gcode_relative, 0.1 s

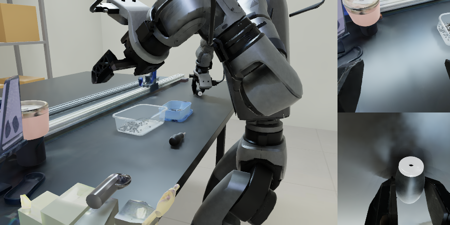R 247 -450 13, 21 -29 -93, 83 55 2, 27. L 163 282 196, 77 -30 -56, -34 -94 4, 80. Camera -97 679 269, 37 -88 -28, -92 -39 0

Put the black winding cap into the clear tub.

T1 G91 G1 X0.0 Y0.0 Z0.0 A0.1 B0.0 C0.0 S15.7
